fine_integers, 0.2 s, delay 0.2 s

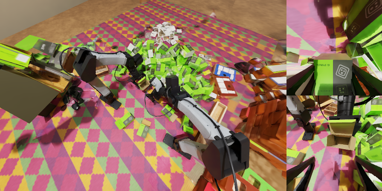R 196 37 177, 4 80 -59, 100 -4 1, 98. L 239 138 115, -5 -60 -80, 94 -30 17, 68. Camera -87 -83 711, 37 24 -90, 54 -84 0
19582,3702,17731,-16993,-16374,-8730,9820,23873,13819,11487,21311,14649,-5467,6824

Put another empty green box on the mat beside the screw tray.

20899,4543,19368,-17758,-15101,-10140,9820,22934,13670,12822,19626,16077,-7227,6676
